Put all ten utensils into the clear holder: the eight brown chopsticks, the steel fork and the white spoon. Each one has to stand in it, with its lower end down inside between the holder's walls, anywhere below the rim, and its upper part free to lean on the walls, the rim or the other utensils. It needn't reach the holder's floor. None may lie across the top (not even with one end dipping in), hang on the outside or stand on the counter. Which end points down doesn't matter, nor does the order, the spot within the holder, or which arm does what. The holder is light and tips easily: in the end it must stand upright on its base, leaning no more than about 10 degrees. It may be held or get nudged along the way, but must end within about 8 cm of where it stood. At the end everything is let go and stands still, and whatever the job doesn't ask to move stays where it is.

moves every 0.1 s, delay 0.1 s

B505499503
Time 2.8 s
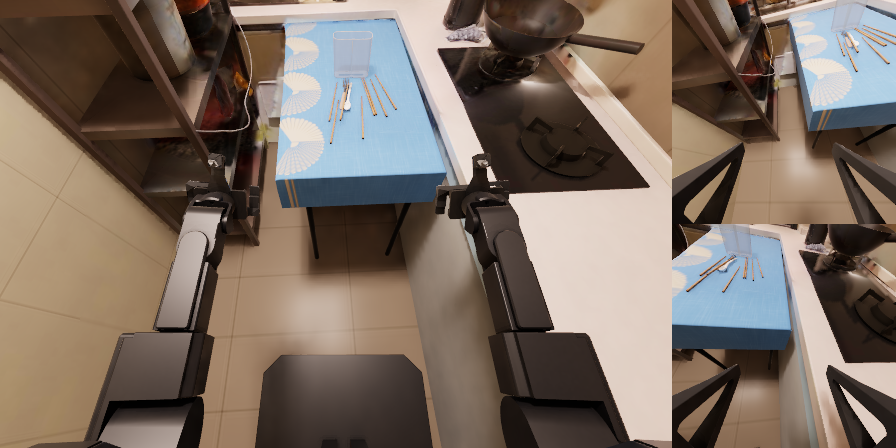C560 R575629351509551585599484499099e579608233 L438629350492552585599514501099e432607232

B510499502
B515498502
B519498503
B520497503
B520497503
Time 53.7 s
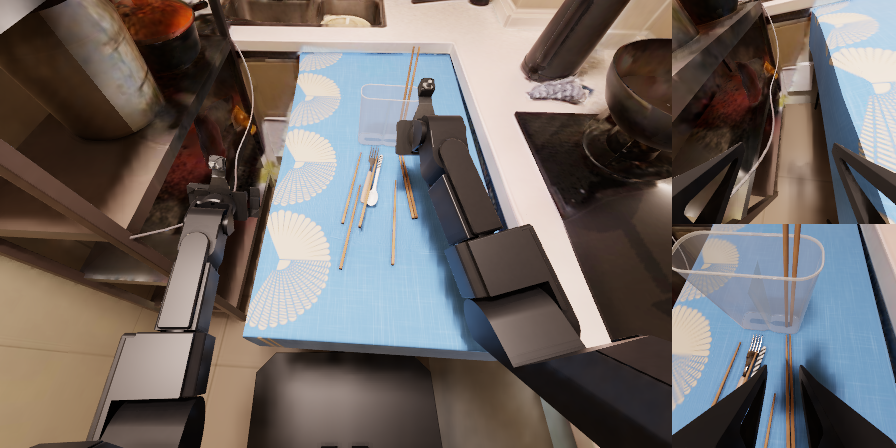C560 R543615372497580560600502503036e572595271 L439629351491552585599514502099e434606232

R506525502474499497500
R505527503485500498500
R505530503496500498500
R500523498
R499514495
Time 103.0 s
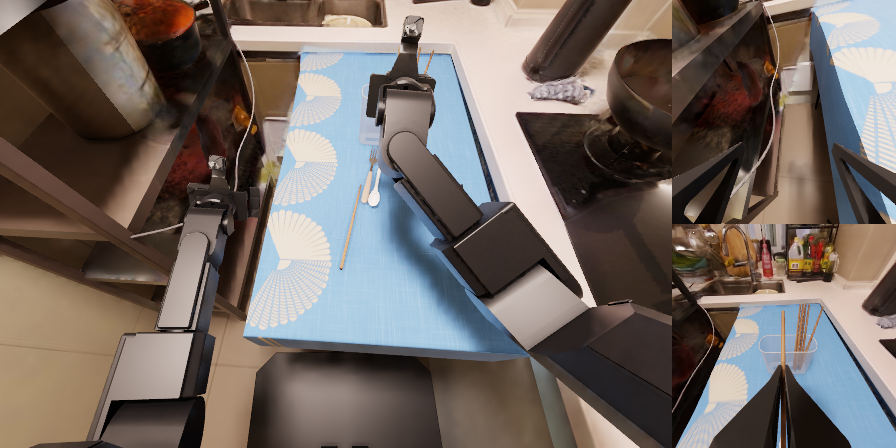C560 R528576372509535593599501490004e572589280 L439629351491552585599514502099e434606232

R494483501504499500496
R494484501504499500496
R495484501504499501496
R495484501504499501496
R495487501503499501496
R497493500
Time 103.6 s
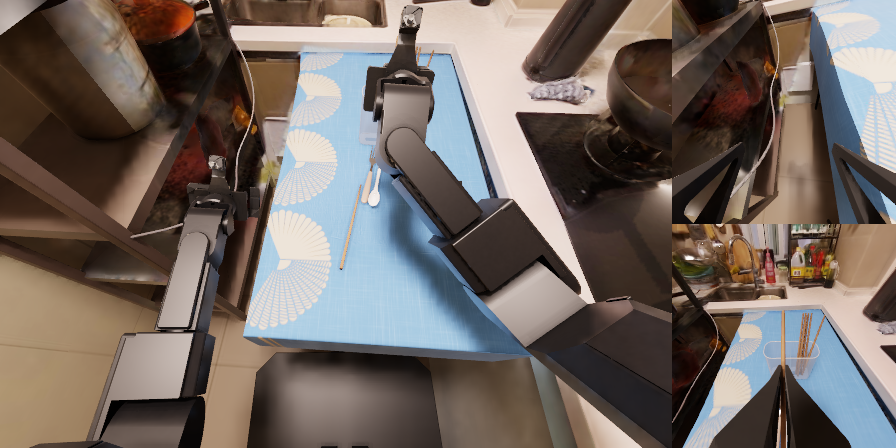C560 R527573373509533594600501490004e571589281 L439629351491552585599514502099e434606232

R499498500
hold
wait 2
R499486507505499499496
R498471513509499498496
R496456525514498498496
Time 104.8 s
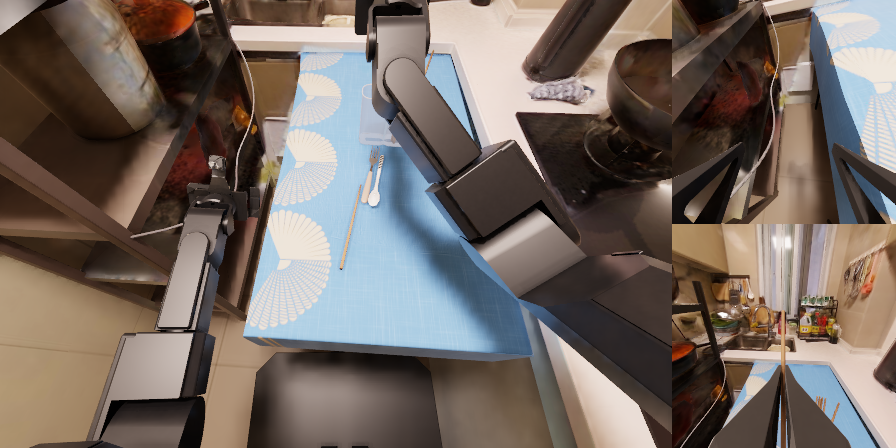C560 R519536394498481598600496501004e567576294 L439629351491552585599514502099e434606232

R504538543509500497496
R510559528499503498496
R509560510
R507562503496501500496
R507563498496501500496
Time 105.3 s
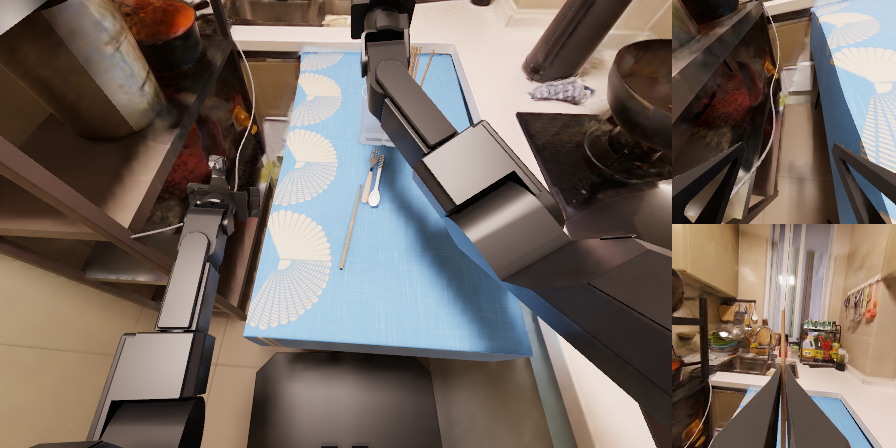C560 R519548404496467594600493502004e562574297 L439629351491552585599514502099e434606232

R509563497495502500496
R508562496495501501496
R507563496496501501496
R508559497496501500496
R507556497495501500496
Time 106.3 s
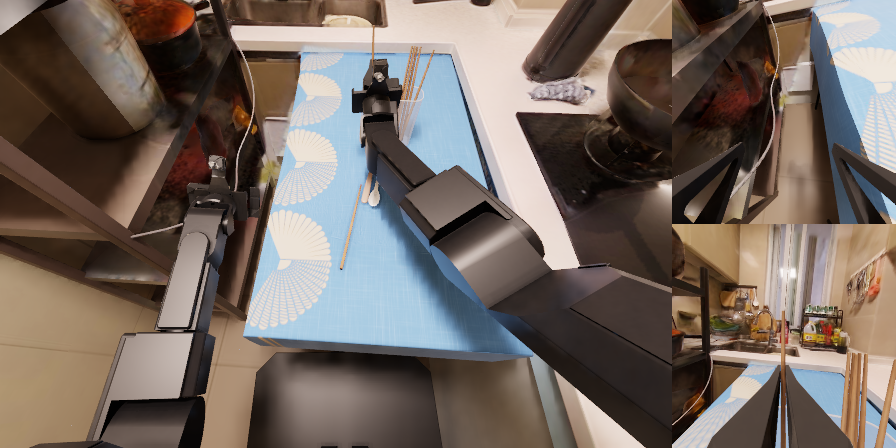C560 R521582401496469595600492502018e559581290 L439629351491552585599514502099e434606232

R504513499497501501500
R504512499
R504512499
R503511499
R502509499
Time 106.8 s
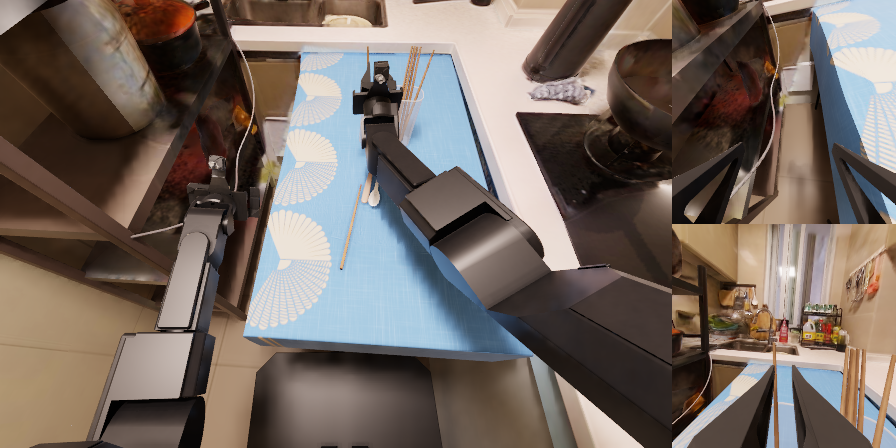C560 R521584401496470595600493502019e559582290 L439629351491552585599514502099e434606232

R501505499
R500503500
Re502498503
R499499485
R496493470501499497500
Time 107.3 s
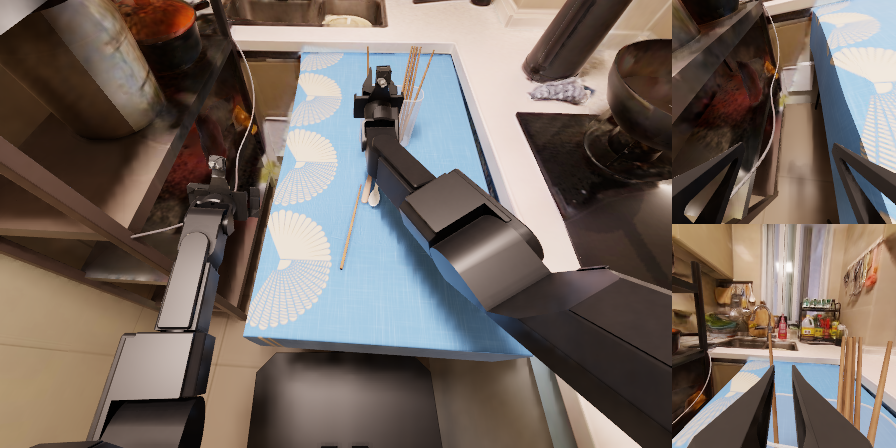C560 R522586401498473596600495500019e559583288 L439629350491552585599514502099e434606232

R495493453499500501500
R493494447494500502500e515533457
R487496448485501505500
R488499451477503507500
R486502452475503507505
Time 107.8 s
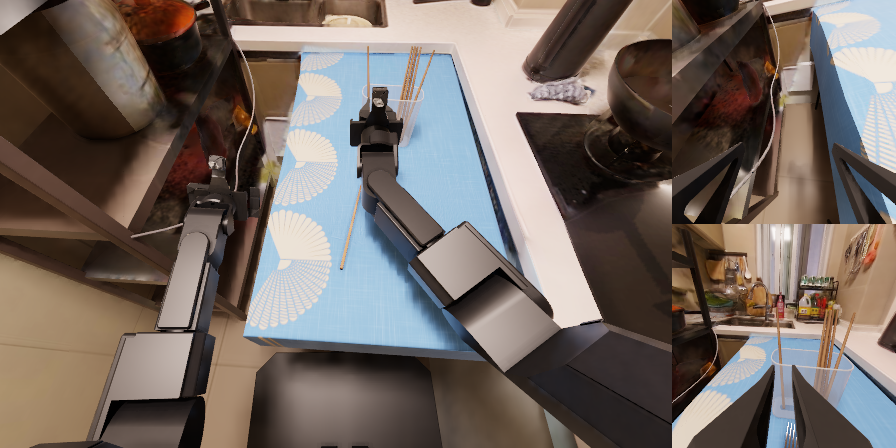C560 R521593380504498600600495496019e564595273 L439629351491552585599514502099e434606232

R487506452475503507505
R486517452474503507505
R485523453473503506500
R485525457472503506500
R483525460472503507500
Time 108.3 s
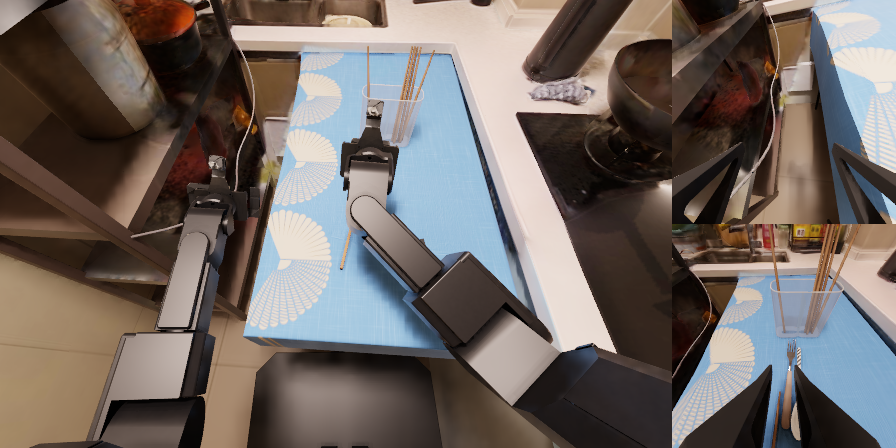C560 R518605356511550586599499488025e563599266 L439629351491552585599514502099e434606232

R486526467472504507500
R488529472471504506500e492496510
R493526483473504505500e494492517
R498523495475504503500
R499523501486503502500
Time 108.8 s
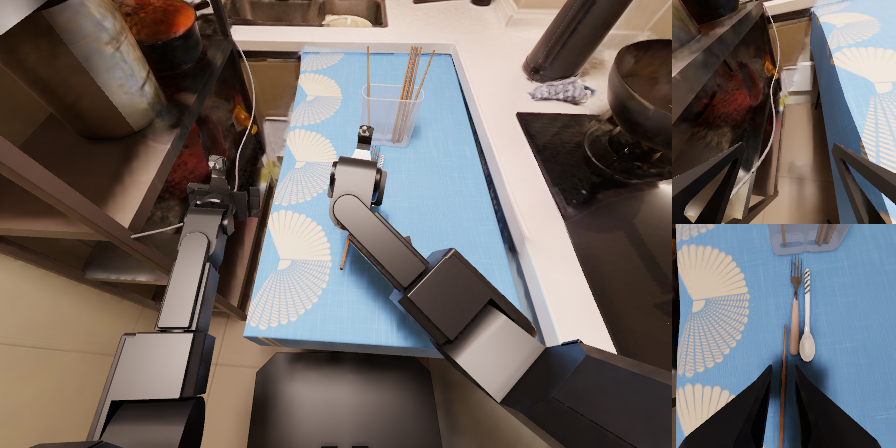C560 R512621340509590544598499480025e558599268 L439629351491552585599514502099e434606232

R499527503496501500500
R501521500
R501513496
R499503500
hold
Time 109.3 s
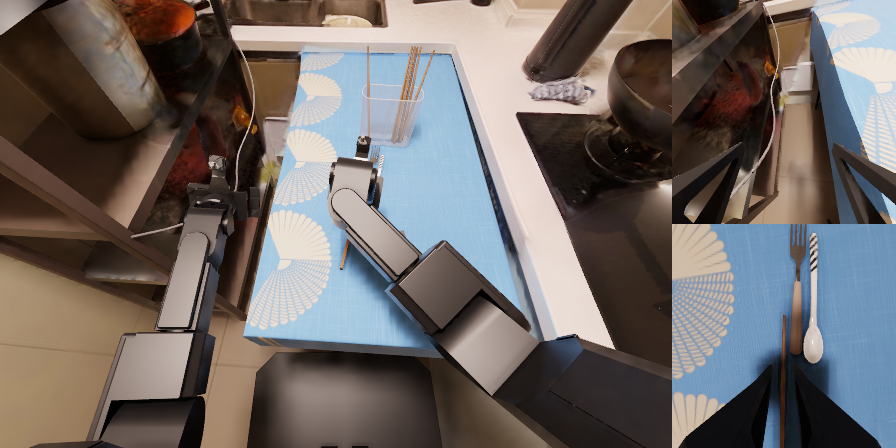C560 R513627341510591540598498479025e556598269 L439629351491552585599514502099e434606232

R498500501
hold
hold
hold
hold
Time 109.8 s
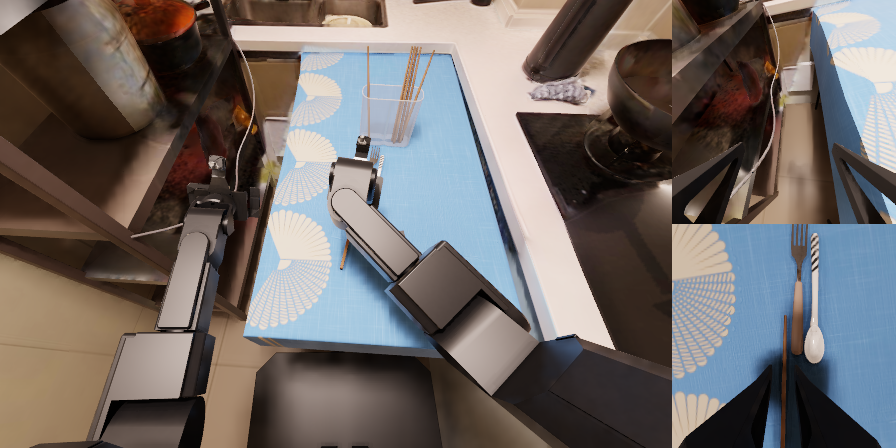C560 R512627341510591540598499479025e556598269 L439629351491552585599514502099e434606232

hold
R500504499500501501500
R501507497501502501500
R502513497
R502519495e503502498
R502518496e504500502
R504514499
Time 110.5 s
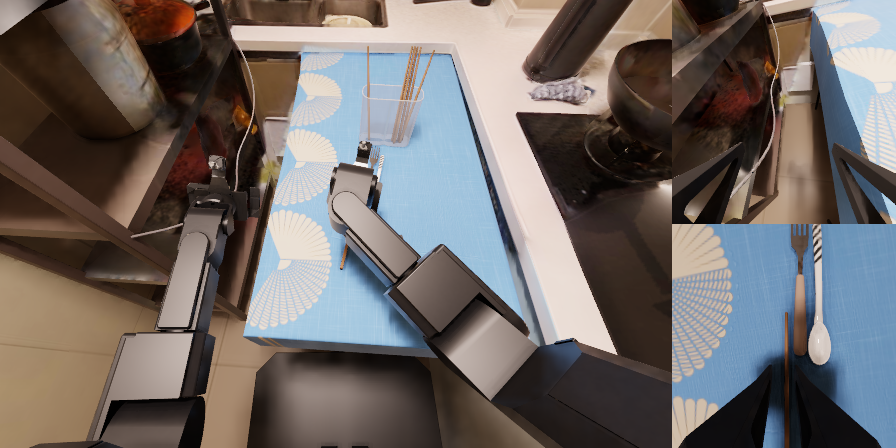C560 R511631340508591540597502477025e556599268 L439629351491552585599514502099e434606232

R506511500
R507510500
R506507500
R505506499e506499505
R504505499e506499505
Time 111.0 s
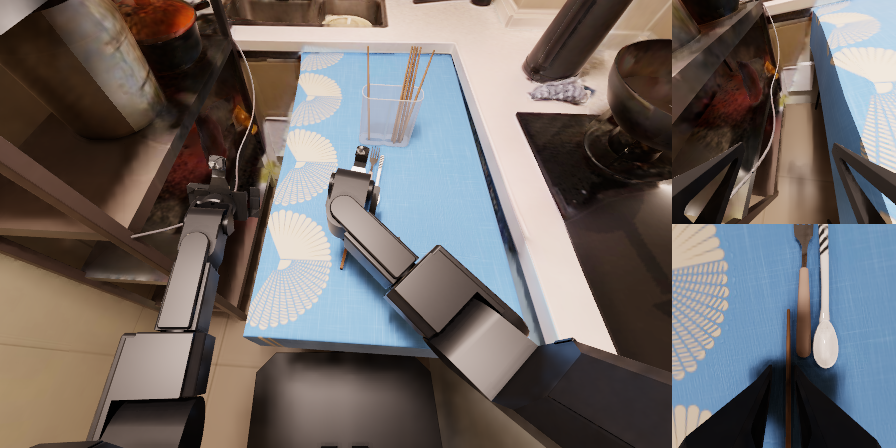C560 R511634340507591540597503477025e556598268 L439629351491552585599514502099e434606232

R506504501500500497500
R507504501
R507504501
R506504500
R506504501
R506504501
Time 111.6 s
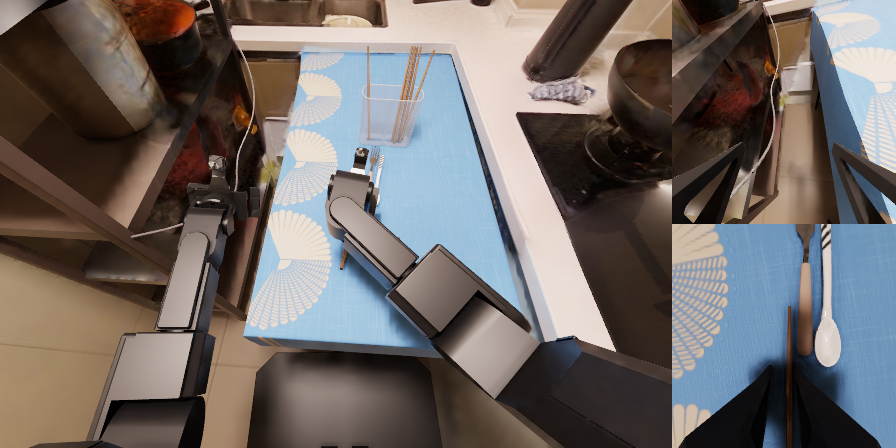C560 R511634340508591541597501477025e557598269 L439629351491552585599514502099e434606232

R506504500
R505504500
R505504500
R505504500
R505504500
R504504499
R503504499
R503504499
R503504499
R503504499
R503504499
R503504499499500499475
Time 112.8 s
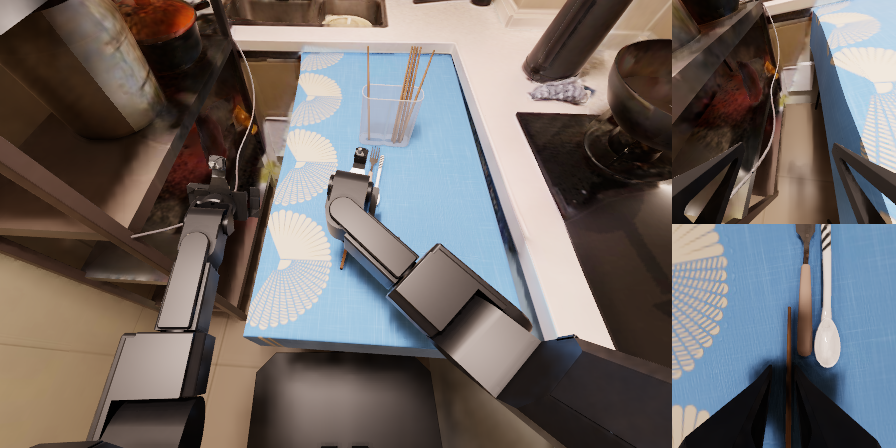C560 R511634340509591541598501478025e557598269 L439629351491552585599514502099e434606232

R503504499499500499475
R500502498499499500486
R497500498
R497499498
R497499498
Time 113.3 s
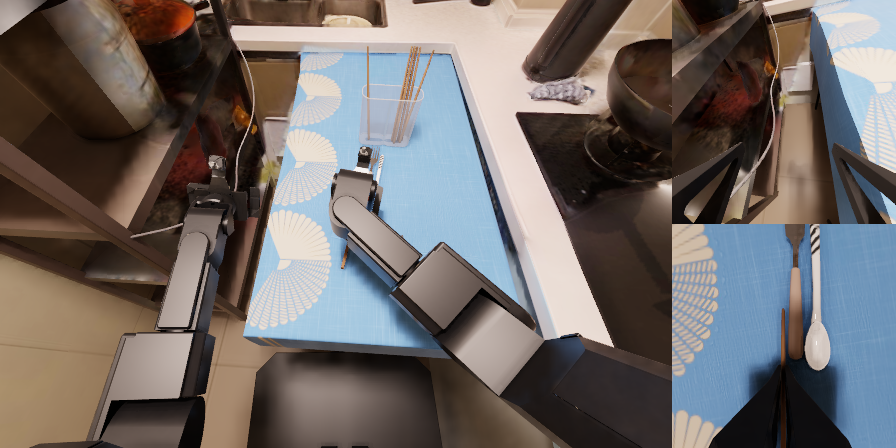C560 R513634341510591540597499477004e558597270 L439629351491552585599514502099e434606232

R497492498
R497485498
R496470503
R493457508503499502496
R492438520514497501496e509485524
R493431524523495500496e510487520
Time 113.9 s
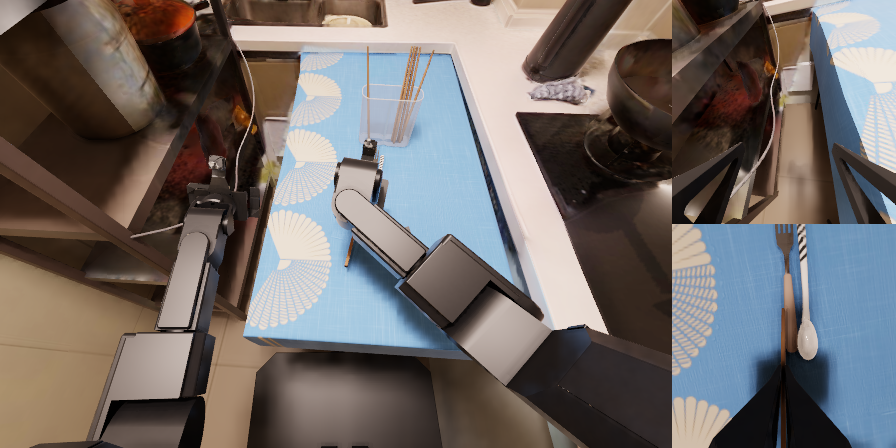C560 R516626340512592538597497475004e561595273 L439629351491552585599514502099e434606232

R495430525527493499496
R495430527528493499496
R497427533529493498496
R498428536529493498496
R499434536527493499496e504490513
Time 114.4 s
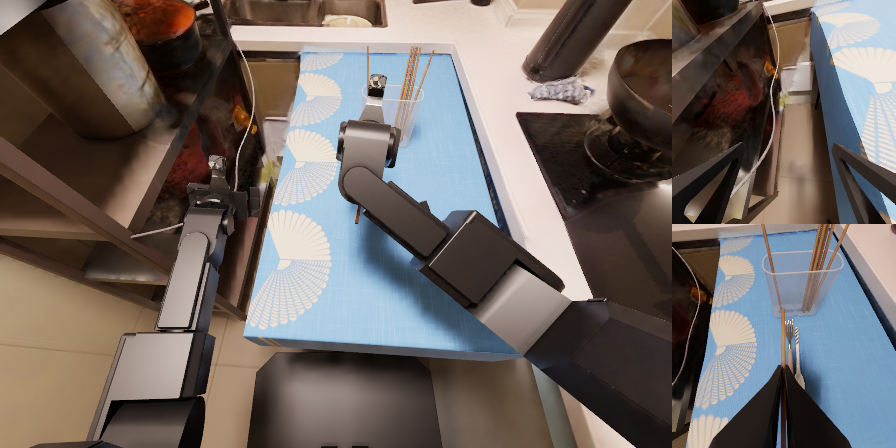C560 R518595356513565574598500483004e567589281 L439629351491552585599514502099e434606232

R499441535525493499496e503491511
R501451531522496500496
R502456529520496499496
R500476516511498500496
R500492505503500501496
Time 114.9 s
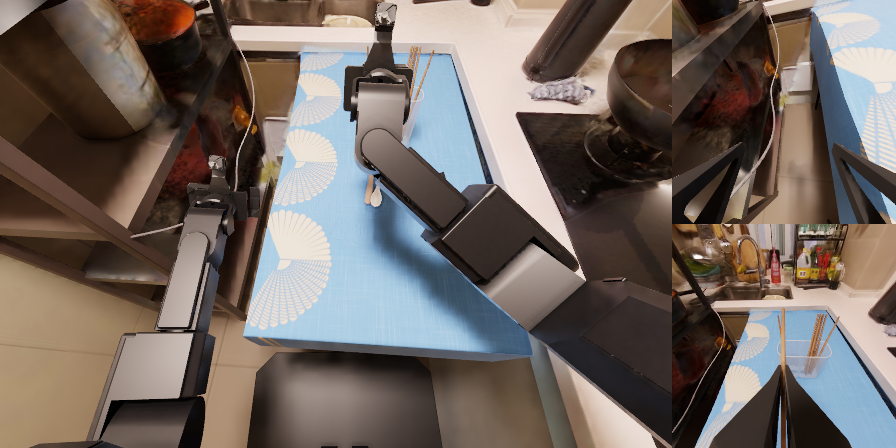C560 R519572372508532594600499492004e569584286 L439629351491552585599514502099e434606232

R496497500
R495495499
R495495499
R495495499
R495496499
R497497499
R497498499
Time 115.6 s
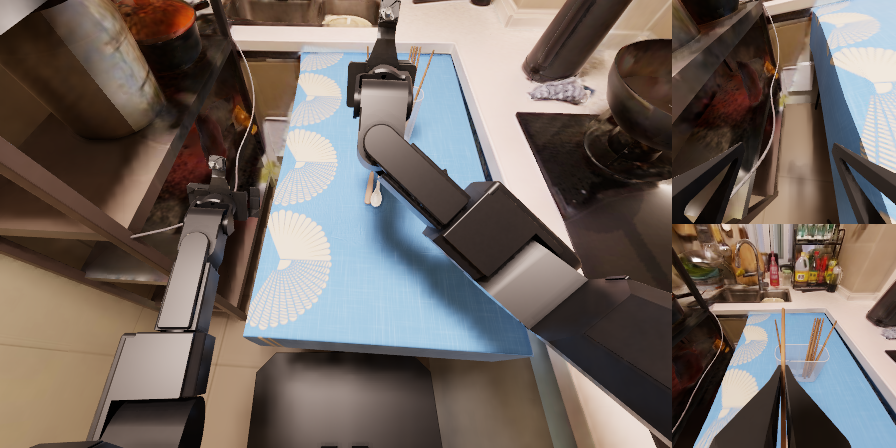C560 R520571373508531595600499491004e570584287 L439629351491552585599514502099e434606232

R497499499
R497499499
R498499499
hold
hold
hold
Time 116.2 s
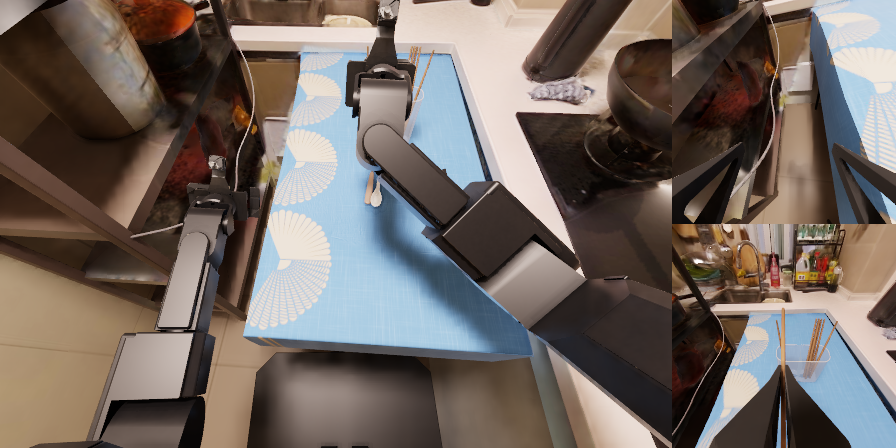C560 R519571373508531595600500492004e570583288 L439629351491552585599514502099e434606232

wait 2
R500486506504499499496
R501472513509498499496
R503455525514498498496
R506449531517498497496
R507452543519498496496
R510459552521499496496
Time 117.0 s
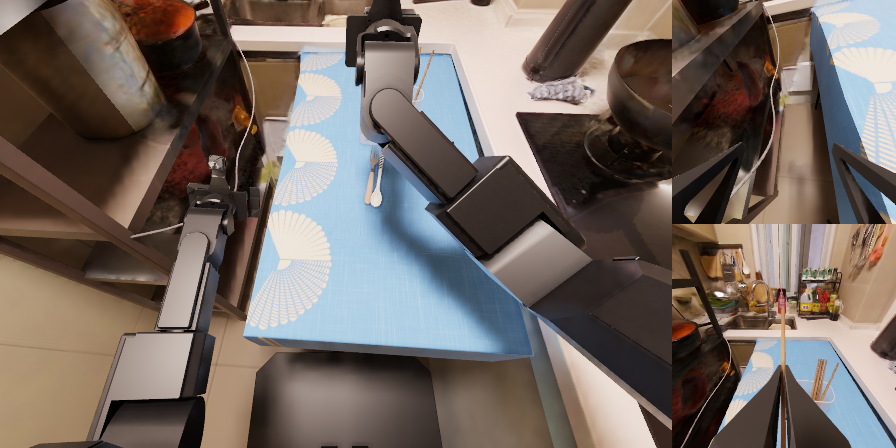C560 R517550382502507600600500498004e569578293 L439629351491552585599514502099e434606232

R513483557521500495496
R511504557521499495496
R512536540510501496496
R514557525500503497496
R509557509498502498496
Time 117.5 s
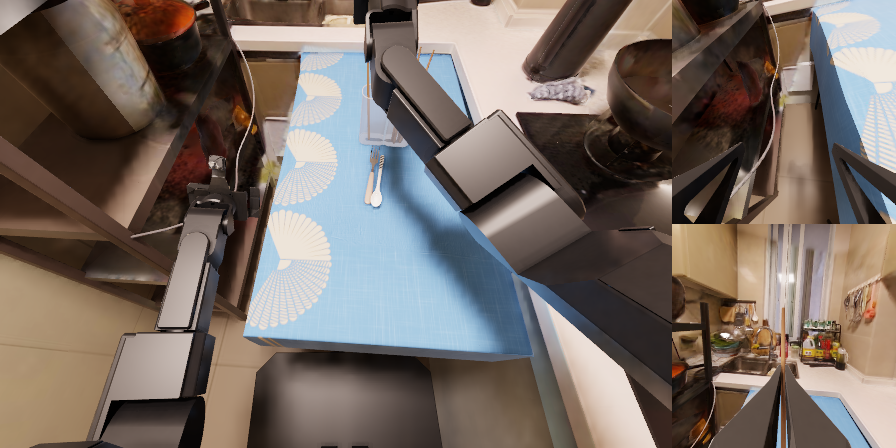C560 R520542403496467594600494502004e566571298 L439629351491552585599514502099e434606232

R506560502496501498496
R505559498496501499496
R506559497496501499496
R505559497496501499496
R505561496496501499496
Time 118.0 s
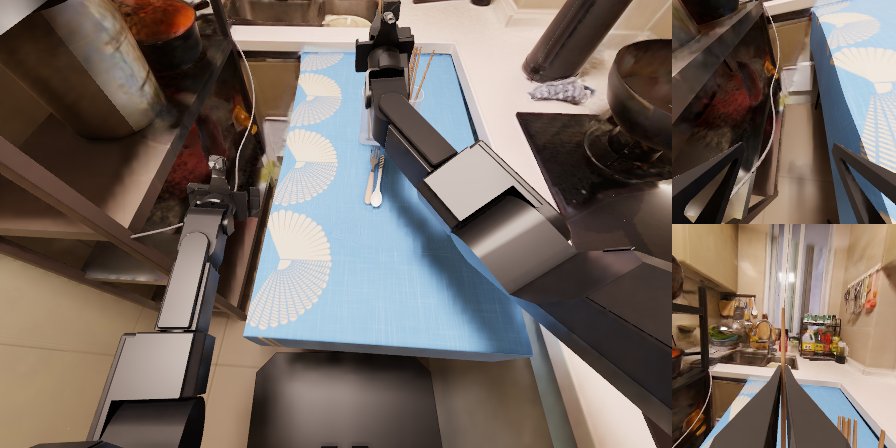C560 R521562402496468595600494502004e565577294 L439629351491552585599514502099e434606232

R506557496496501499496
R506553497496501499496
R506543498496501499496
R505536498496502499496
R504525498497501500517
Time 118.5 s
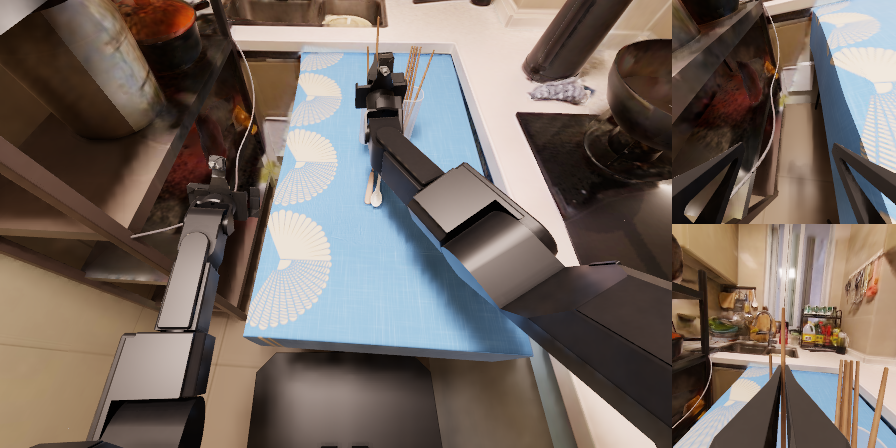C560 R523580401496469595600493502004e562581291 L439629351491552585599514502099e434606232

R502518499497501500517
R503512499498501499514
R502511500
R502511499
R502511499
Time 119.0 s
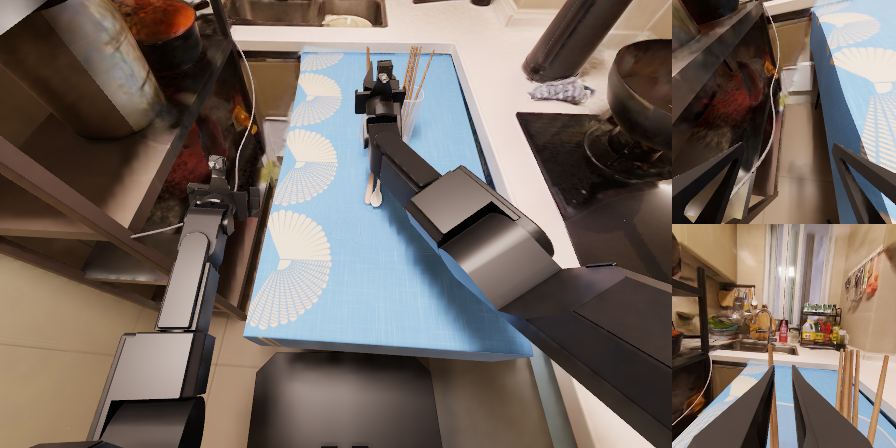C560 R523583401497470595600494502019e561581290 L439629351491552585599514502099e434606232

R502509499
R502507499
R501505500
R501502500
hold
